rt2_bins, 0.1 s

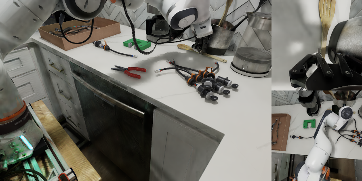R 874 -193 36, 52 5 -85, 85 1 52, 34. Camera 37 -607 392, 54 61 -58, 75 -67 -2

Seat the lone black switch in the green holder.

0 118 131 140 127 130 128 152
